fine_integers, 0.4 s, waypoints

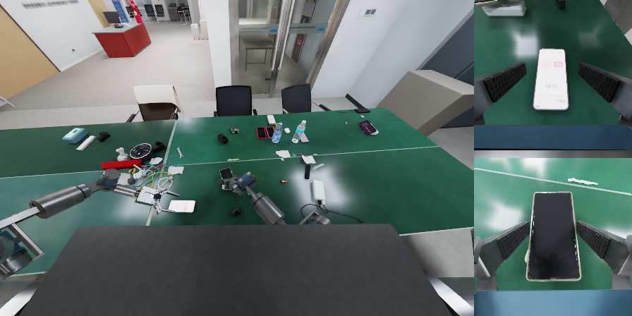R 528 67 48, 61 20 -77, 30 -95 0, 83. L 342 371 55, -1 -71 -70, -100 1 0, 91. Base. Camera 56 -2 883, 62 0 -79, -1 -100 0
52846,6653,4817,-28245,-4373,-10149,8273,34178,37146,5539,17437,-17615,7244,9134,0,0,0

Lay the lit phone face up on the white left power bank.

52905,6528,3859,-28248,-4425,-10151,4153,34178,37153,5537,17448,-17612,7230,9209,0,0,0
